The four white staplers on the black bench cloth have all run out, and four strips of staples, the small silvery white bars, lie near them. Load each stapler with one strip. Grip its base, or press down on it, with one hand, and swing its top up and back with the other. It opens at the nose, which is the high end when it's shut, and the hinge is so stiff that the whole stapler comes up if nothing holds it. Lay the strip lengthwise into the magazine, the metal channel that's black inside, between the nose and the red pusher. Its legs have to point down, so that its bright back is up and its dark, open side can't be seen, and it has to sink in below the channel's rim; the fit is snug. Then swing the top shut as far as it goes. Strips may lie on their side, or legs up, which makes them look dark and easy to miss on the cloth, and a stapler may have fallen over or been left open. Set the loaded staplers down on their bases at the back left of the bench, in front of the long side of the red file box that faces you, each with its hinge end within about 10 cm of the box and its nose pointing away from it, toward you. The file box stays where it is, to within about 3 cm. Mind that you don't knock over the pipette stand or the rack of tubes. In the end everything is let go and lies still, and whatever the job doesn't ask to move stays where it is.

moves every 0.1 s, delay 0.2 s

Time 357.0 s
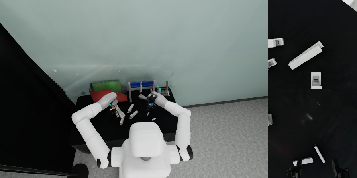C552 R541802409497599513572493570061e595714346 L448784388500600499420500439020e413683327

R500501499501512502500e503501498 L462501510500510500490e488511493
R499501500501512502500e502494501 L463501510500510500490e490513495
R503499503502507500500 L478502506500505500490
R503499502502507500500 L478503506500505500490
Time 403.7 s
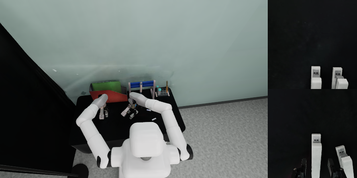C552 R496798392494600494430500571044e557701351 L420799400500600502400500491034e415698330

L499493499
L499493500
L499495499
L498497499
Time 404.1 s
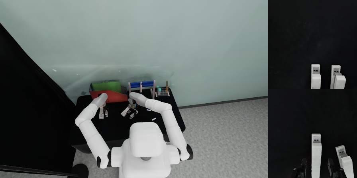C552 R496798392494600494430500571044e557701351 L421796400500600502400500491034e414696330

L498499499
hold
hold
R500510499
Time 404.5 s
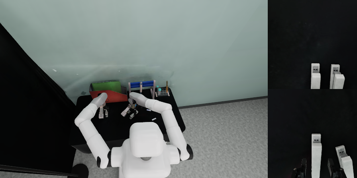C552 R496798392494600494430500571044e557702351 L420795400500600502400500491034e414696329

R499519499
R500516498
R500514499
R500514500
R500512499
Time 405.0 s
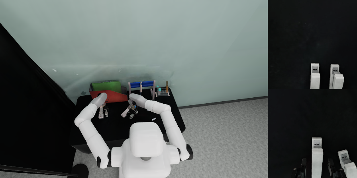C552 R495803392493600494430500571044e556705350 L420795400500600502400500490034e413696329

R501505499500499500460
R501501501500499500460
R501500501500500500468
R502500501500500499481
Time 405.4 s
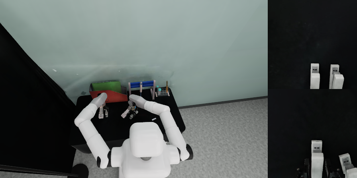C552 R495806392493600493429500571020e555707350 L420795400500600502400500490034e413696329

R501500500500500500481
R500500500500500500481
R501489500
R501478500
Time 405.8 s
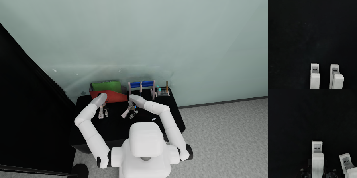C552 R495806392494600494430500571020e555706350 L420795400500600502400500490034e413696329

R500482503
R499492503
hold
hold
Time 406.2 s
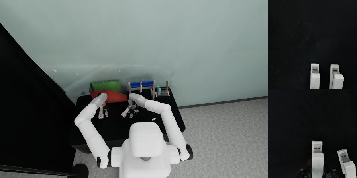C552 R495801392494600494429500571020e556703351 L420795400500600502400500490034e413696329

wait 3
R502497499500493500490
R504496497500485500490
R506497496501482500490
R508499495501481499490
R507500494500480499490 L505499499500493500511
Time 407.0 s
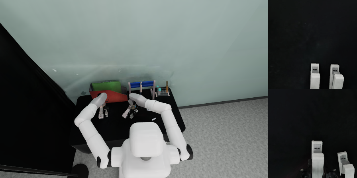C552 R496800390494600493419500558020e557702351 L420795400500600502400500490034e413695329

R507500495500480500490 L509498498500485500511
R507500495500481500490 L511498498500483500507
R508500495500481500490 L511499498500483500500
R507500495500480500490 L512500498500482500500
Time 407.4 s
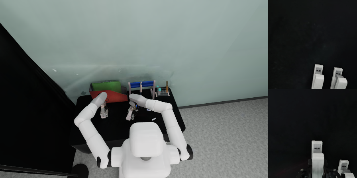C552 R499800388497600491405500532020e558700351 L423795399500600502404501473044e413694329

R508500495501480499490 L512500498500482500500
R507500495501480499490e507502501 L513500498500483500500
R507500494500480500490e508503501 L513500498500483500500e498505499
R504501493499481501490 L514500498500482500500e499506500
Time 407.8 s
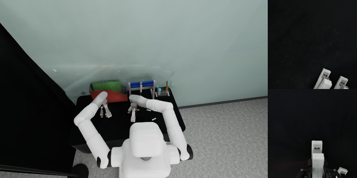C552 R502800386501600492400501503020e560698351 L427795399500600502415501448044e413694329

R505501493499481500490 L514502497499481499500
R506500494500481500490 L513502496499482500500
R507500494500480500490 L514502497500483500500
R507500494500480500490e509506501 L515501497500483499500
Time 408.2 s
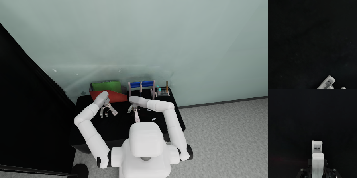C552 R504800384502600492403500475020e562698352 L431795398499600501432501427044e413694329

R507500494500481499490e510508501 L514501497499482499500
R504501491499481501490 L513501497499482500500
R503501491499480501490 L514502497499482500500
R505501492499481500490 L515502497499482500500
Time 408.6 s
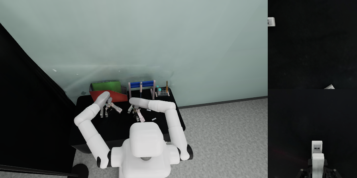C552 R507800382505600494414501448020e565699352 L436795398499600501454501411044e414695329

R505501492499481500490 L514502497500483500500
R505501492499480500490 L515501496500483499500e505496503
R504502491499481500490 L515501496499482499500e506496504
R503502490498481501490 L512500498499482501500
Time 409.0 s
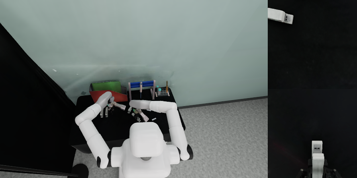C552 R510800380507600496433502426020e568700352 L442796396500600501480501402044e415695330

R505501491499480500490e497480500 L513501498500483500500
R509499496501480498490 L517502497500484499500
R507500494500480499490 L520502495500484499500
R506501493499483500490 L529502494500491500500
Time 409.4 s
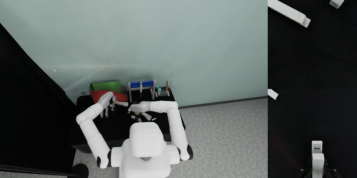C552 R511800378508600497457501410020e569697352 L446795396500600501506501400044e417695331

R505500494500486500490e492476498 L537503492
R506500496500487499490e488473498 L539503492
R509500498501484498490 L535503492
R508501497501481499490 L533502493
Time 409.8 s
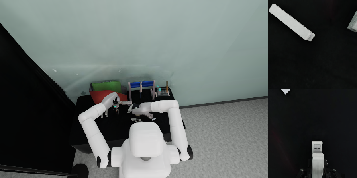C552 R513801375508600497478499403020e568691352 L458796394500600501515501401044e420696333

R508502494500480499490 L522502495
R508503494500480499490 L510501497
R506508496500485499490 L501501499
R504513497500491499490e504513502
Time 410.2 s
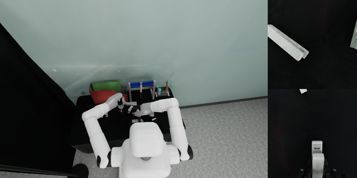C552 R515801373508600500505500400020e567687351 L466796393500600501514501401044e423697335

R502513498500496499490e508519503
R500512496
R499506498499500500515
R500502500500500500515
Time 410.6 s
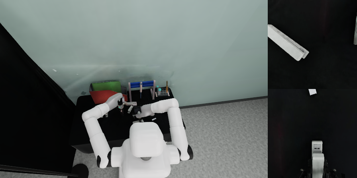C552 R516806373509600501513500401020e568689351 L466797393500600501514501401044e423697335

R500501500500500500513
hold
hold
hold
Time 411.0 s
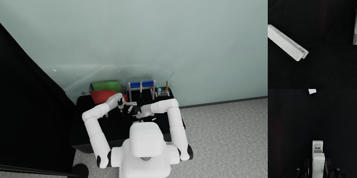C552 R516806373509600502513500401033e568689352 L466797393500600501514501401044e423697336

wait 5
R500493500
R500486500
R500488501
R500489501e507498500
R500489500e508498500
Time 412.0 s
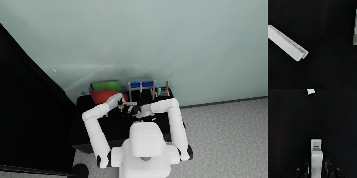C552 R516803373509600501514500401033e568688351 L466797393500600501514501401044e423697336

R499489500
R500491500
R500491502
R500491501
